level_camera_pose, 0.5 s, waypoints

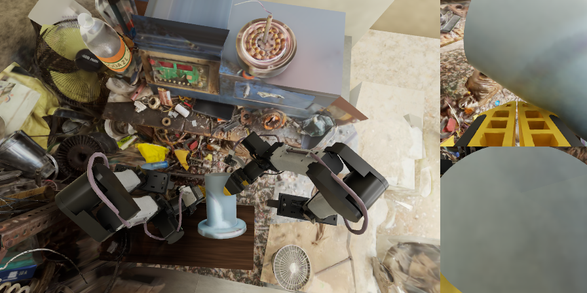R 35 767 26, -70 42 -58, 34 91 25, 94. L -68 806 17, 79 43 45, 53 -9 -84, 0. Camera 897, -1 97 23, 100 1 0
R509692257430542442534591525094 L483701254579543545553491416000

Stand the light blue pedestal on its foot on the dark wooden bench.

R505678254424543452519587546094 L487690253581536547555486417000
